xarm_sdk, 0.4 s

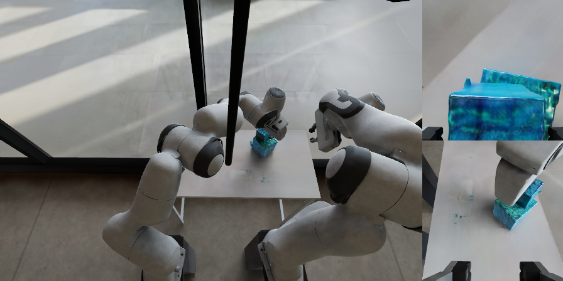R 409 -424 264, 9 46 -88, 98 -19 0, 37. L 518 -252 143, -2 2 -100, -76 -65 0, 78. Camera -102 21 1132, 51 0 -86, -5 -100 -3
right.set_servo_cartesian([408.8, -423.7, 264.2, -179.9, -28.1, 79.1])
right.set_gripper_position(409)
left.set_servo_cartesian([517.8, -252.2, 142.7, -180.0, 1.5, -49.2])
left.set_gripper_position(850)

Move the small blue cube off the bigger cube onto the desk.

right.set_servo_cartesian([407.8, -423.5, 263.3, -179.8, -28.0, 79.0])
right.set_gripper_position(438)
left.set_servo_cartesian([523.2, -257.8, 128.9, -180.2, -0.1, -50.3])
